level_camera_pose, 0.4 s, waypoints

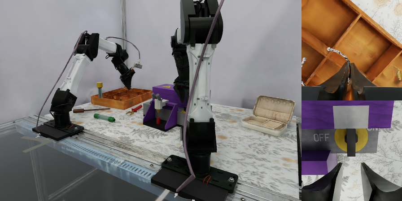R 147 219 845, 27 91 32, 75 1 -66, 25. L -135 249 1266, 58 82 6, 13 -2 -99, 4. Camera 350, 0 26 97, 100 1 0
R537555461527591532575501434025 L466562566558582506513498401004

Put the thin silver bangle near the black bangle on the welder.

L466559567558581508513500401000
